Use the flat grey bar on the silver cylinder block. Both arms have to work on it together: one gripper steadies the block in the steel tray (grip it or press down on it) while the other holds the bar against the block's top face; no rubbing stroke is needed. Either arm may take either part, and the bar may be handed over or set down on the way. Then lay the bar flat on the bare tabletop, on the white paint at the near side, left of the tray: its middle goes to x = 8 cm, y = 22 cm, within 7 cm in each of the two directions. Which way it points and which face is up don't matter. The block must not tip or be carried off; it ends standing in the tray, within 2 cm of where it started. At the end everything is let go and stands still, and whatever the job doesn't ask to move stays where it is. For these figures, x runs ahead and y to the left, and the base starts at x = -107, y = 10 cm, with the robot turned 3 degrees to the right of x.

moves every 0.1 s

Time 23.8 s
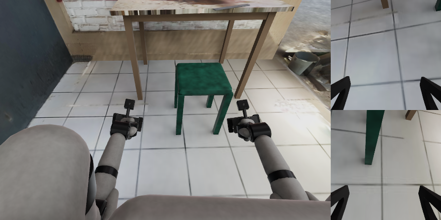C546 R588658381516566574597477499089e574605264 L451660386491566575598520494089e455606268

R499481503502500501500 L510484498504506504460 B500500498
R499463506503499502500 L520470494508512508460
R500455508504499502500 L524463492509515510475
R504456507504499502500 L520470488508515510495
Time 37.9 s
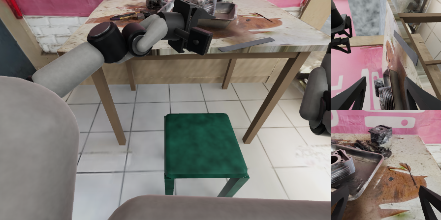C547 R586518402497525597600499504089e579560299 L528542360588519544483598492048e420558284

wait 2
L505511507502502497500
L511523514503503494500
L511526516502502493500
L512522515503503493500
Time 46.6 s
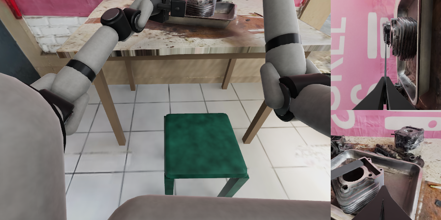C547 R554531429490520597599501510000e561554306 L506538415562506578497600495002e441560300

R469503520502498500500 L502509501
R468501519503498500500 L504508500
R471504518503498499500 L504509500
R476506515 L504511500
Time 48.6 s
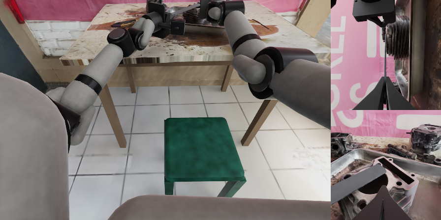C546 R545544446487516598599500513000e553538312 L511545419561503579498600497002e448561302

R500504500 L501503500
R500504500 L501503500
R500504499 L501502500
R500504499 L501502500
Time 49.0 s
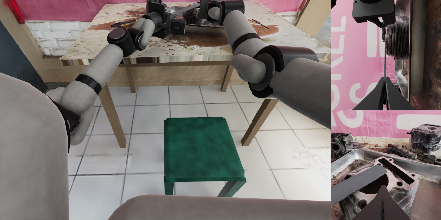C546 R544544446487516598599500514000e553537312 L512545419561504579498600497002e448561302

R499507499 L501502500
R501504500 L501502500
R501504500 L501502500
R501504500 L500502500
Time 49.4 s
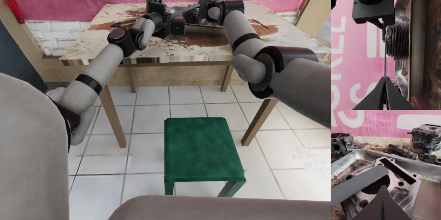C546 R544544446487516598599500514000e553537312 L512545419561504579497600497002e448561302

R501504500
R501504500
R501504500
R500504500
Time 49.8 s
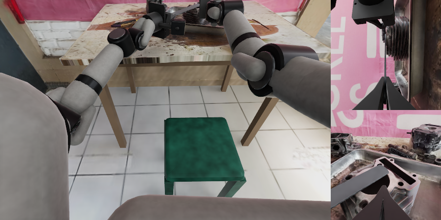C546 R544544446487516598599500513000e552537312 L512545419561504579497600497002e448561302

R500504499
R500505499e503504500
R501507499
R503504500
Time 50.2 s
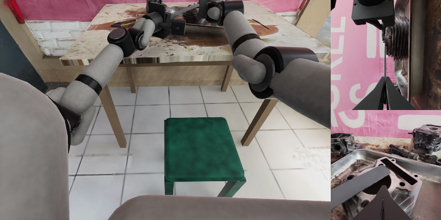C546 R544544446486515598599500514000e553538312 L512545419561504579497600497002e448561302

R503505500
R502504500
R502504500
R502504500
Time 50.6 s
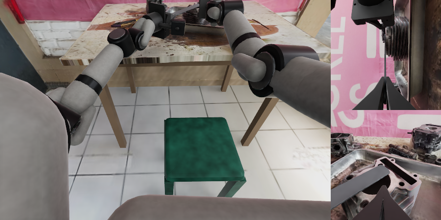C546 R544544446487516598599500513000e553537312 L512545419561504579497600497002e448561302

R501504500
R502504500
R501504500e502504500
R501504500e502504500
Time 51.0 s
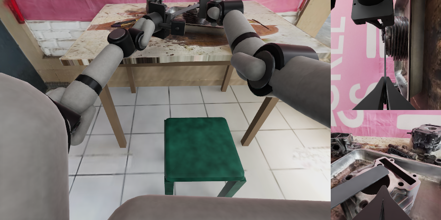C546 R544544446487516598599500513000e552537312 L512545419561504579497600497002e448561302

R501506499
R501505499
R500507499e503498500
R501504500e503494500
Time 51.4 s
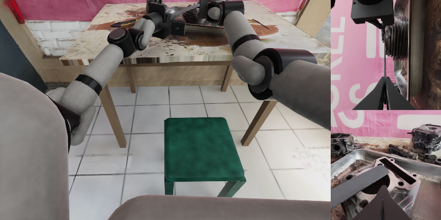C546 R544544446487515598599500513000e553538312 L512545419561504579497600497002e448561302

R501504500
R502504500
R500504500
R500504500
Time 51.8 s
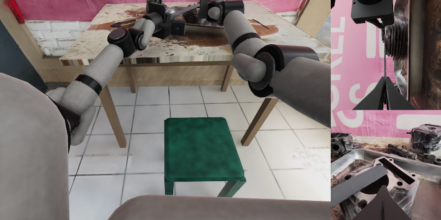C546 R544544446487516598599500513000e553537312 L512545419561504579497600497002e448561302

R500504499
R500504499
R500507500
R501504500
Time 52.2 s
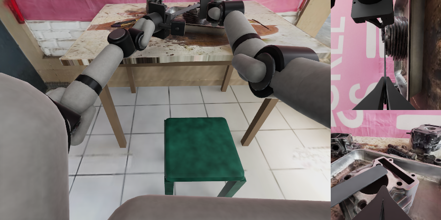C546 R545544446487515598599500513000e553537312 L512545419561504579497600497002e448561302

R499504499e501501500
R499504499
R500506499
R500504500
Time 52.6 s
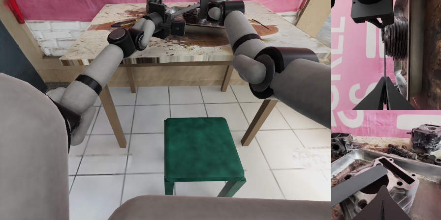C546 R545544446487515598599500513000e553538312 L512545419561504579497600497002e448561302

R499504500
R500504500
R499504499
R500504499e502504500
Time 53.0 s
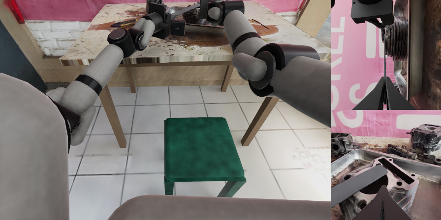C546 R544544446487515598599500513000e553537312 L512545419561504579497600497002e448561302

R499504499
R501504500
R500504500
R501504500
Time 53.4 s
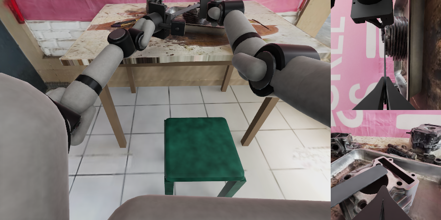C546 R545544446487516598599500513000e553537312 L512545419561504579497600497002e448561302

R499504499
R500504499e502504500
R500505499
R501504500
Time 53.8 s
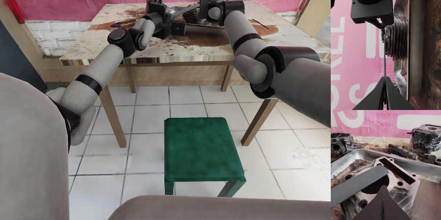C546 R544544446487515598599500514000e553537312 L512545419561504579497600497002e448561302

R500504500
R500504500
R499504500
R500504500e501505500
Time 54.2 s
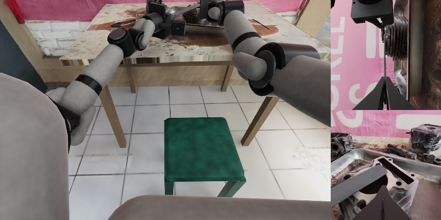C546 R545544446487516598599499513000e553536312 L512545419561504579497600497002e448561302

R500504499e502505500
R500505499
R499506499
R501504500
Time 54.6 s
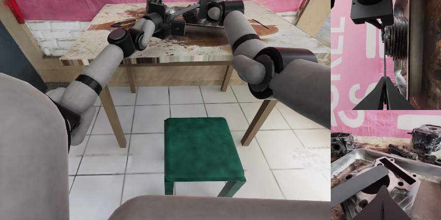C546 R544544446486515598599500514000e553538312 L512545419561504579497600497002e448561302

R501504500
R501504500
R500504500
R501504499
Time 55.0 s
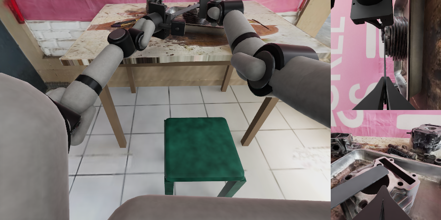C546 R544544446487516598599500513000e552537312 L512545419561504579497600497002e448561302

R500504499e503504500
R501507499
R502504500
R502504500
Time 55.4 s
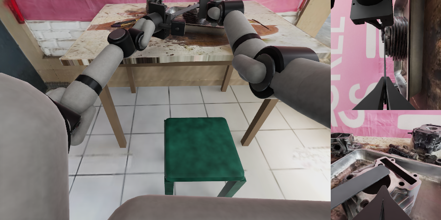C546 R544544446486516598599500514000e553537312 L512545419561504579497600497002e448561302

R502504500
R501504500
R501504500
R501504500
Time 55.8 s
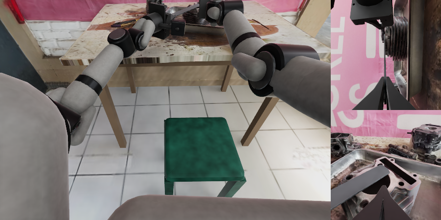C546 R544544446487516598599500513000e552537312 L512545419561504579497600497002e448561302

R501504500
R501504500e502504500
R501504500e503505500
R501505499
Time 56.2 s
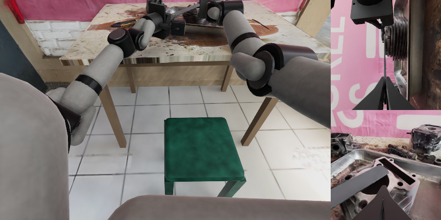C546 R544544446487515598599500513000e552537312 L512545419561504579497600497002e448561302

R501504499e504503500
R501507499e504499500
R502504500
R502504500
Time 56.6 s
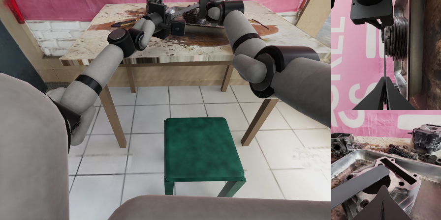C546 R544544446486516598599500514000e553537312 L512545419561504579497600497002e448561302

R501504500
R501504500
R501504500
R501504500
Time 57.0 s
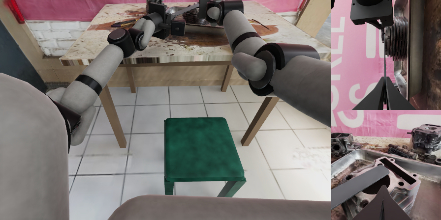C546 R544544446487516598599500513000e552536312 L512545419561504579497600497002e448561302

R501504500e502505500
R501504500e502505500
R501506499
R501504499
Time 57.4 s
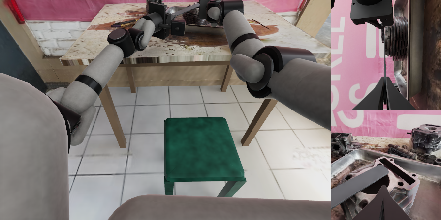C546 R544544446487516598599500513000e552538312 L512545419561504579497600497002e448561302

R501507499e503499500
R501504500e503495500
R502504500
R502504500
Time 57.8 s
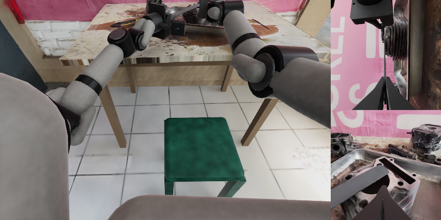C546 R544544446487516598599500513000e553537312 L512545419561504579497600497002e448561302

R501504500
R500504500
R500504500
R500504499
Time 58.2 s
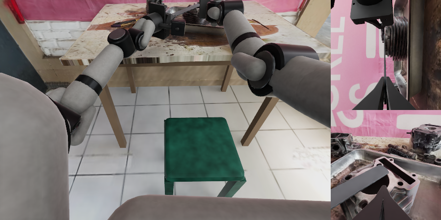C546 R544544446487516598599500513000e552537312 L512545419561504579497600497002e448561302

R500504499e503504500
R501506499
R502504500
R502504500
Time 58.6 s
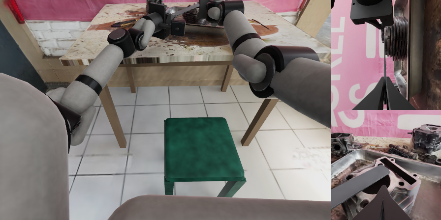C546 R544544446486516598599500514000e553537312 L512545419561504579497600497002e448561302

R501504500
R501504500
R501504500
R501504500
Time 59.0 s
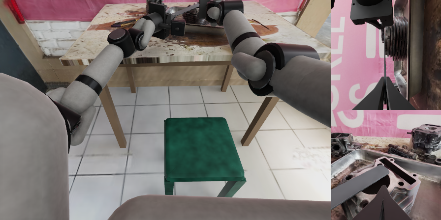C546 R544544446487516598599500513000e552537312 L512545419561504579497600497002e448561302

R501504500e502505500
R501504499e503505500
R501505499
R502507500
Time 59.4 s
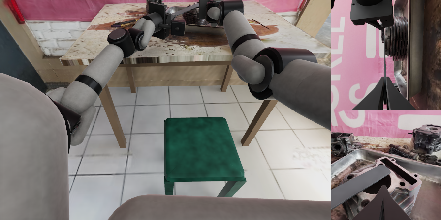C546 R544544445486516598599499514000e553538312 L512545419561504579497600497002e448561302

R502506500 L500501500
R501508500 L500503500
R502508500 L500503500
R501508499e502505500 L500503500
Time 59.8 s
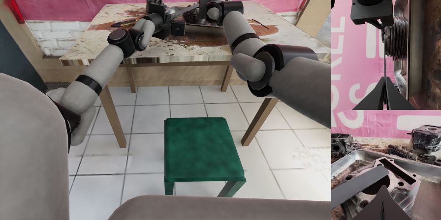C546 R544544446487515598599500513000e552537312 L512545419561504579497600497002e448561302

R501508499e503506500 L500502500
R501510499 L500502500
R502508500 L500502500
R502508500 L500502500
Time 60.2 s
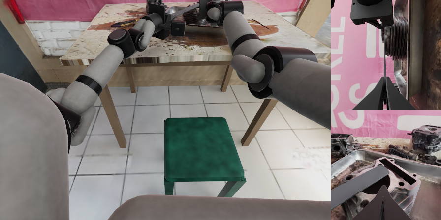C546 R544544446487515598599500513000e553538312 L512545419561504579497600497002e448561302

R501493498 L498481499
R502478497e506504500 L497459497
R508474491 L486465487501497499498
R513474486 L475478479504495498498
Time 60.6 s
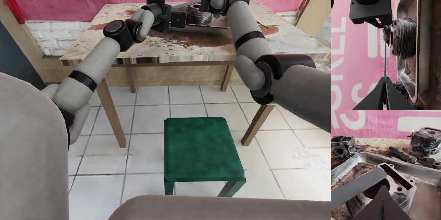C546 R544535443486516598599500514000e555542311 L510538415560505580496600496002e444560300

R514482485 L470495478502494498498
R518495484 L469506480500494499498
R518492481 L471501477502494499498
R516485480 L472496477503494499498
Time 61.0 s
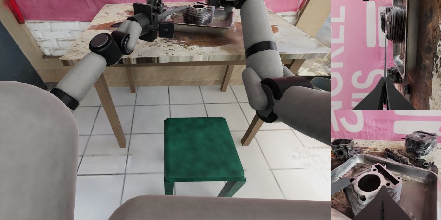C546 R550531436486517598599500514000e560552310 L499543407553506584497600495002e434565290

R516484481 L471500477503495498498
R515487480 L472502476503495498498
R514487480 L473501477503494499498
R507493489 L474500476503494499498
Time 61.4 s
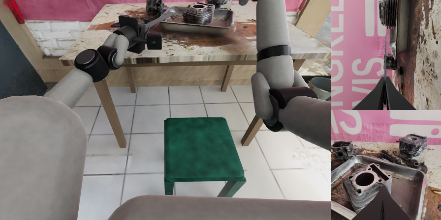C546 R556525428487517598599500513000e565557308 L487548398546504588498600496002e426568279

R501498497 L473500476503495499498
L474500476503495499498
L476503476503495499498
L477504475503495499498
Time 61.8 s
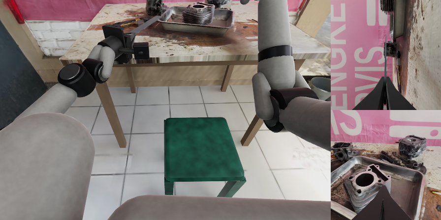C546 R556524427487516598599500513000e565557308 L476551390539502592499600499002e420569268

L477505477502495499498
L481513480502497499498
L486516483502498499498
L493510488e497500486
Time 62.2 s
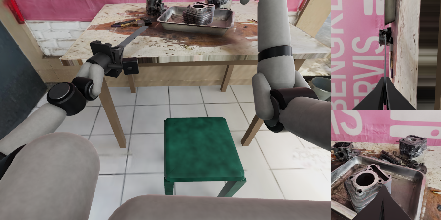C546 R556525427487516598599500514000e565557308 L467560383533502594500600498002e418572258

L499506493e498498493
L501501496503501500498
L500502497503500500498
L498503498
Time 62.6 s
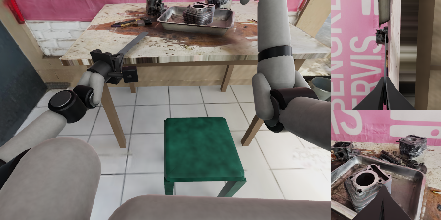C546 R556525427487517598599500514000e565557308 L466564382533501594500600499002e418572255

L499500499
L500498499
L502498499503501500498
L502498500
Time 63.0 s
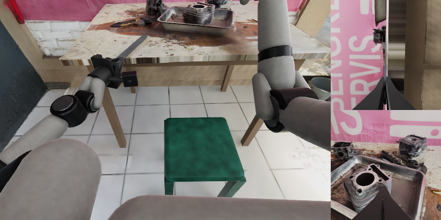C546 R556525427487517598599500513000e565557308 L466567381533501594500600499002e418573255

L501499500
L502501500
hold
L501497500
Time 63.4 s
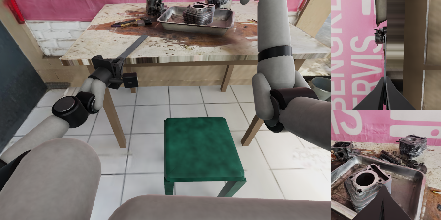C546 R556525427487517598599500513000e565557308 L466568381533499594500600501002e418573255

L501496500
L501496500
L501496500
L501496500
L501496500
L501497500
L501497500
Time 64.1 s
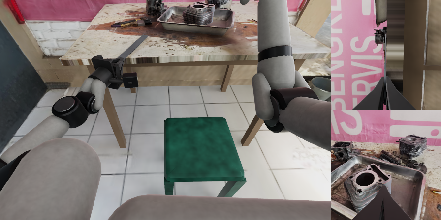C546 R556525427487517598599500513000e565557308 L466568381534499594500600501002e418573255

L501497500
L501497500
L501497500
L500497500
L500498500
L500498500
L500498500
hold
L500498500
L500498500
hold
L500498500500500500540
L500498500500500500540
L500498500500500500540
L500499500500500500527
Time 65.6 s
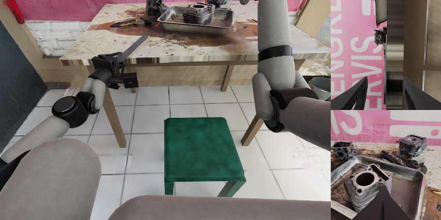C546 R556525427487517598599500513000e565557308 L466567381534499594500600501044e418573255

L501499500500500500514
L501498500500500500505
hold
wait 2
L492498494
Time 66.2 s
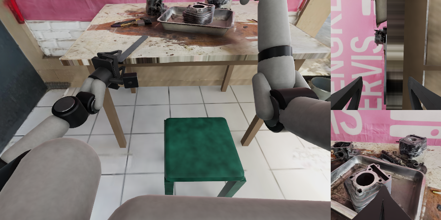C546 R556525427487517598599500513000e565557308 L465567381534499594500600501058e418573254

L486498489
L487502488
L496505492
L497502493
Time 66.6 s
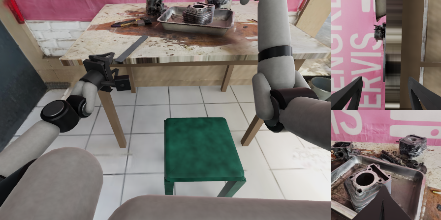C546 R556525427487517598599500513000e565557308 L460568378533499594501600501058e418574250

L496498493
L496499493
L498502494
L497500494
